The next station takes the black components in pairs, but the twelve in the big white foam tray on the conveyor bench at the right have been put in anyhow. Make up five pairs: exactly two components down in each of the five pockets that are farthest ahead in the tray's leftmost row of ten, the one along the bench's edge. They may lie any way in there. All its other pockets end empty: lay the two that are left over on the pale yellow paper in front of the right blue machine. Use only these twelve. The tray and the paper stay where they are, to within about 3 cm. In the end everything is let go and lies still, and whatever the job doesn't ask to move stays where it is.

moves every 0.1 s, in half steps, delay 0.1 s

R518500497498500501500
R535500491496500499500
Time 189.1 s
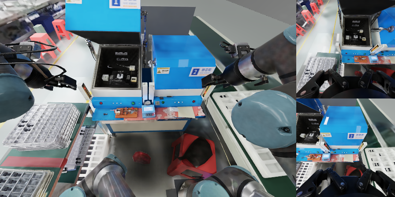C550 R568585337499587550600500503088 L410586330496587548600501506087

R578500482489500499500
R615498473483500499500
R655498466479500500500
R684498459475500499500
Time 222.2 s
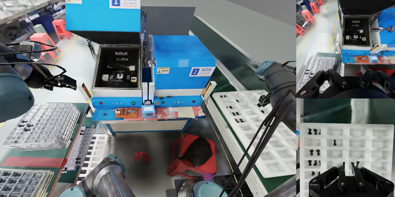C550 R689648358500600500599500511025 L410586330496587548600501506087

R569502487
R542502494
R522500497
R510500499
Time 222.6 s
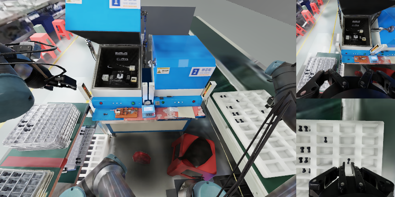C550 R699648356500600500599500511025 L410586330496587548600501506087

R504500499
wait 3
R502518499
R501536498
R501558498
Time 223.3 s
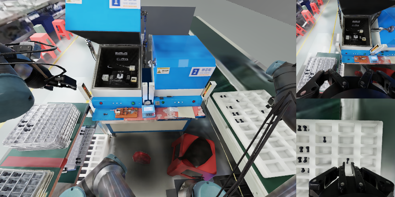C550 R700648356500600500599500511025 L410586330496587548600501506087

R501576498
R501574498
R500566500
R500552500
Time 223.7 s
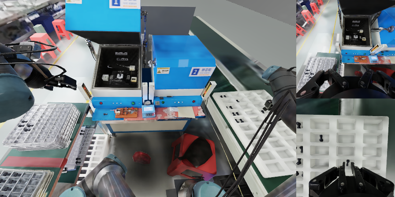C550 R700656356500600500599500511025 L410586330496587548600501506087

R500540500
R500528500
R500522500
R500514500500500500476
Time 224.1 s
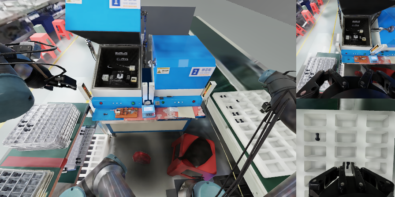C550 R700661356500600500599500511025 L410586330496587548600501506087

R500510500500500500476
R500506500500500500476
hold
R498502499500500500488
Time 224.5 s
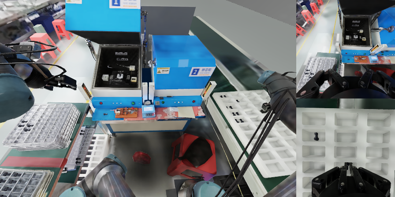C550 R701662356500600500599500511013 L410586330496587548600501506087

R498502499500500500488
R498502499500500500488
hold
hold
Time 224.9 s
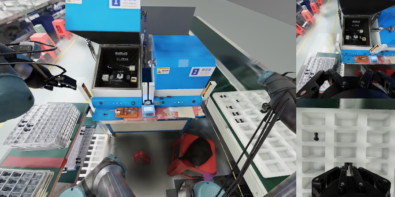C550 R701662356500600500599500511013 L410586330496587548600501506087

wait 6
R498482499
R498464499
R498436499
R498408501
R480406510
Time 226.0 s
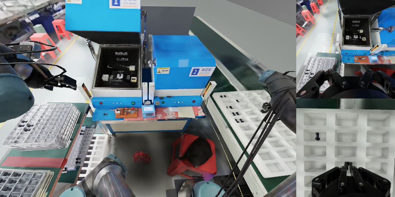C550 R700660356500600499599500511013 L410586330496587548600501506087

R459416517
R414438534
R373458551
R336474565
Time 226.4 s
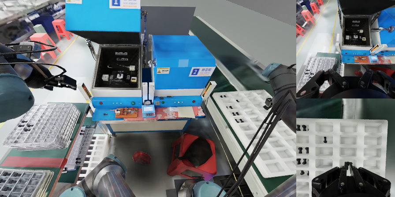C550 R696650357500600500599500510013 L410586330496587548600501506087

R311484574
R294488577
R285492576
R277492564
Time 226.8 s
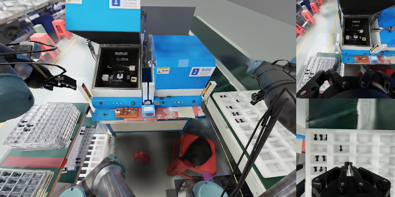C550 R675649366500600500599500510013 L410586330496587548600501506087

R273494550
R268494529
R266494513
R266494500
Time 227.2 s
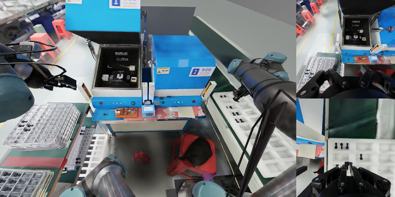C550 R651649372500600499599500510013 L410586330496587548600501506087

R266494494
R267508491
R269520489
R277550488
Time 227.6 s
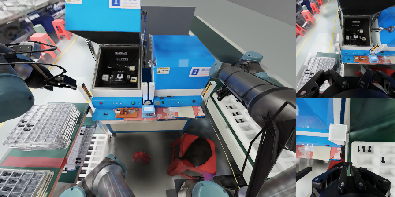C550 R620649372500600499599500510013 L410586330496587548600501506087

R285574486
R299600486
R309620485
R333620486
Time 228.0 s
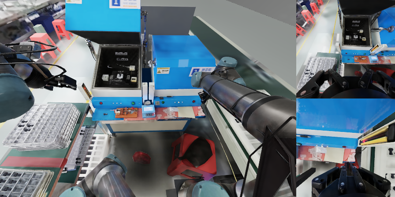C550 R594657371500600500599500510013 L410586330496587548600501506087

R350616487
R382596490
R407576491
R439550493
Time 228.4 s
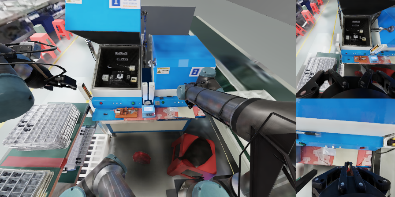C550 R576671370500600500599500510013 L410586330496587548600501506087

R463530496
R480514498
R489506499
R494502500
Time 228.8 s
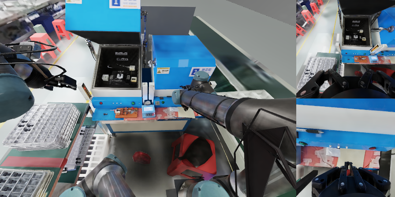C550 R570676369500600500599500510013 L410586330496587548600501506087

R496500501
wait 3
R498518501
R498538501
R500554500
R499564498
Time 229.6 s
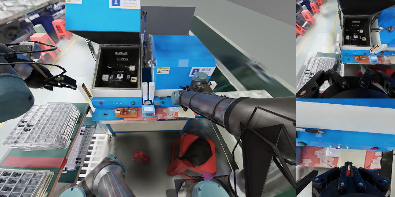C550 R570677369500600500599500510013 L410586330496587548600501506087

R499560498
R499550498
R500536500500500500514
R500522500500500500506
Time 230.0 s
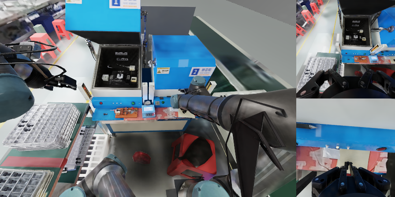C550 R570685369500600500599500511013 L410586330496587548600501506087

R500512500500500500506
R500506500500500500506
hold
hold
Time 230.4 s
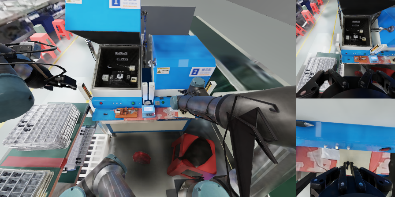C550 R570687369500600500599500510019 L410586330496587548600501506087

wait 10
R500482500
R500466500
R509434502
R515408502
R551384503
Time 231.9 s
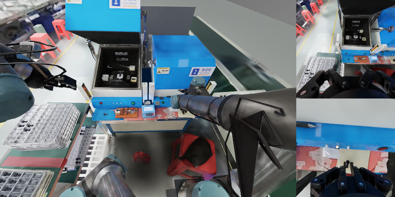C550 R570684369500600500599500511019 L410586330496587548600501506087

R583366504
R617358506
R640354506
R657358502
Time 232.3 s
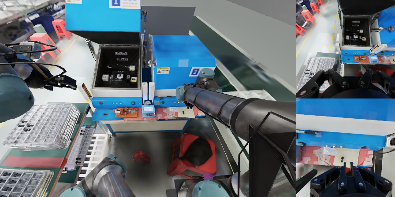C550 R578669370500600500599500511019 L410586330496587548600501506087

R668362497
R678382481
R688402466
R693434446
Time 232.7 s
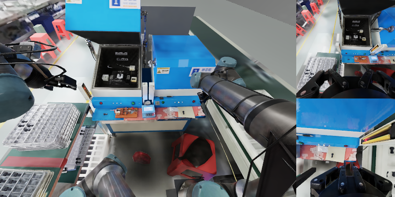C550 R598653369500600500599500511019 L410586330496587548600501506087

R697460427
R696482415
R694496408
R676502413
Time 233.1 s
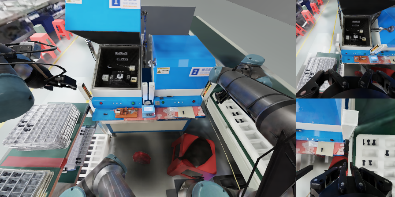C550 R621647362500600500599500511019 L410586330496587548600501506087

R658508421
R625508437
R598506449
R563506468
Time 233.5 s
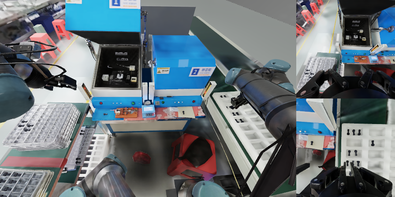C550 R640647352500600500599500511019 L410586330496587548600501506087

R540504480
R522502491
R511502497
R506502498
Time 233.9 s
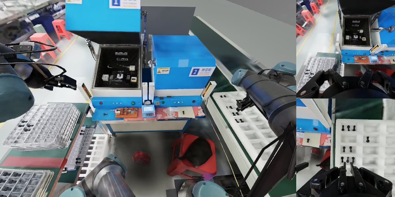C550 R646648349500600500599500511019 L410586330496587548600501506087

R504502501
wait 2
R501518502
R499536502
R498558501
R496576499
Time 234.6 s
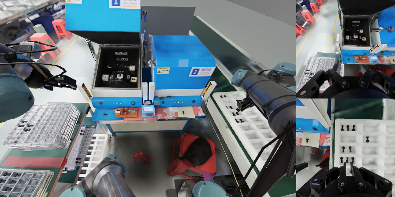C550 R646648349500600500599500511019 L410586330496587548600501506087

R496574499
R496568501
R498554501
R498542501
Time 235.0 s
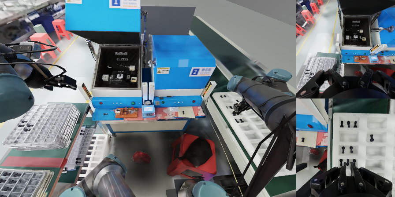C550 R646657349500600500599500510019 L410586330496587548600501506087

R498530501
R498522501
R498514501500500500481
R498510499500500500481
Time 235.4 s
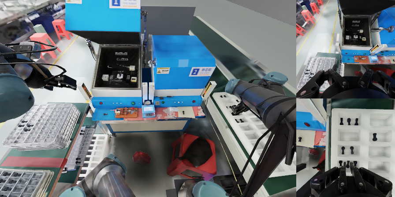C550 R646661349500600500599500510019 L410586330496587548600501506087

R498506499500500500481
R499504498
R499504498500500500488
R499504498498500501488
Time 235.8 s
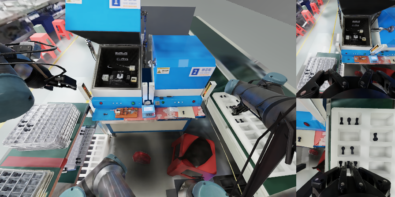C550 R646662349500600500599500510013 L410586330496587548600501506087

R499504498498500501488
R499504498
R499504498
R499504498
R499504498
R498504499
R499504498
R499504498
R499504498
R499504498
R498504499
R498504499
R498504499
R499504498
R499504498
R499504498
R500504500
R498504499
R498486499
R498470499
R498442501
R501414502
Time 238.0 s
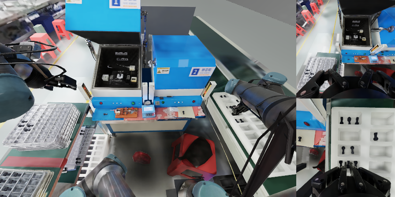C550 R646661349500600499599500510013 L410586330496587548600501506087

R499414519
R498420536
R496442576
R494462612
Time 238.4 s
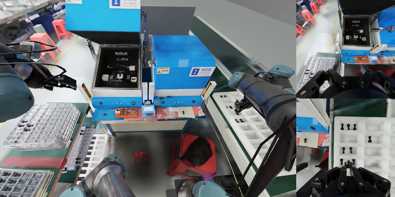C550 R646651351500600499599500510013 L410586330496587548600501506087

R481480625
R466492629
R436496605
R407500580
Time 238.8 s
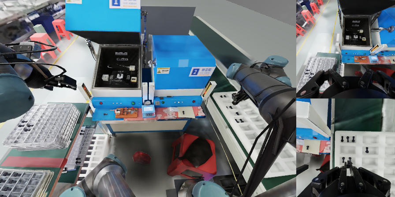C550 R644648365500600500599500510013 L410586330496587548600501506087

R366500549
R334500525
R308506508
R294510498
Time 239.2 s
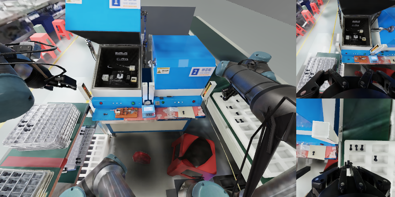C550 R630648372500600499599500510013 L410586330496587548600501506087

R295540491
R300566488
R318600486
R333626486
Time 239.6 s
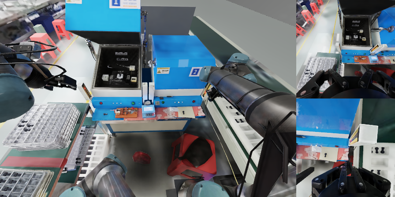C550 R606652372500600499599500510013 L410586330496587548600501506087

R358632487
R379630487
R409610488
R430588490
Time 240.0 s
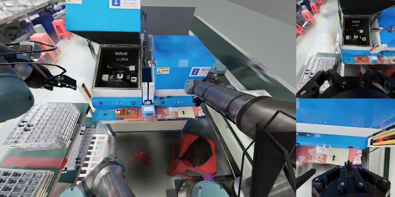C550 R588667371500600500599500510013 L410586330496587548600501506087

R454560493
R472538496
R485522498
R493512498
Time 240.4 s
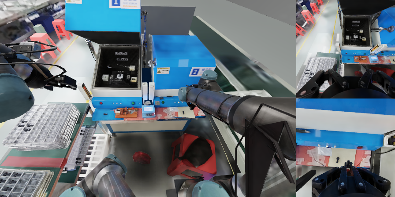C550 R581674370500600500599500510013 L410586330496587548600501506087

R496506499
R498504499
hold
hold
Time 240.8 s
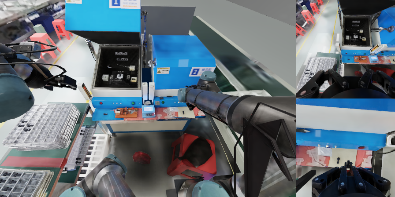C550 R580676370500600500599500510013 L410586330496587548600501506087

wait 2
R500518500
R500536500
R500552500
R500562500
R500558500
R500550500
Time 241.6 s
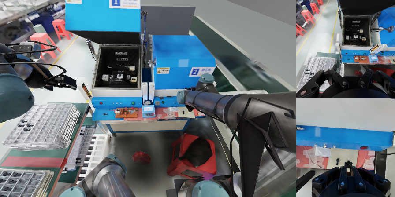C550 R580681370500600499599500510013 L410586330496587548600501506087

R500534500500500500514
R500522500500500500506
R500512500500500500506
R500506500500500500506
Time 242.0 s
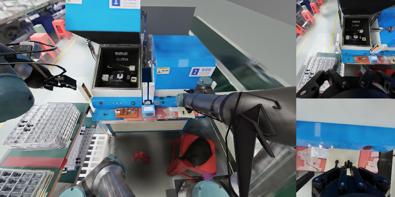C550 R580686370500600499599500510017 L410586330496587548600501506087

hold
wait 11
R500482500
R500468500
R508430500
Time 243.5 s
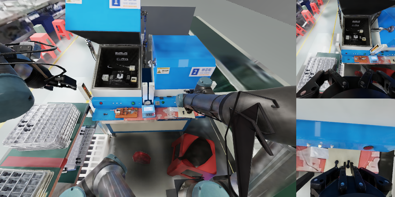C550 R580687370500600499599500510019 L410586330496587548600501506087

R518398503
R547368503
R575346505
R600336505
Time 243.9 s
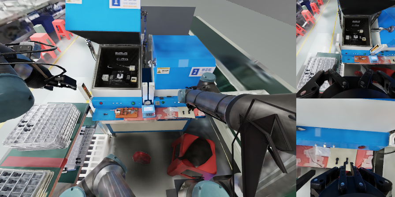C550 R582676370500600499599500511019 L410586330496587548600501506087

R619330506
R640346506
R654362505
R676396507
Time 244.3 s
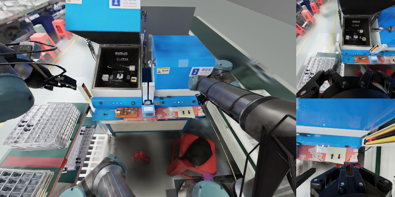C550 R596657371500600499599500511019 L410586330496587548600501506087

R691428509
R702460510
R706484511
R690496513
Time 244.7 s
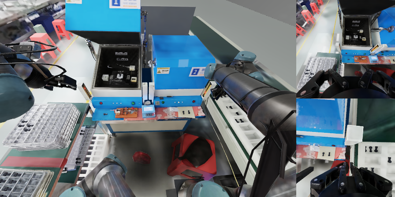C550 R617647372500600499599500511019 L410586330496587548600501506087

R673504519
R634506535
R602506553
R559504576
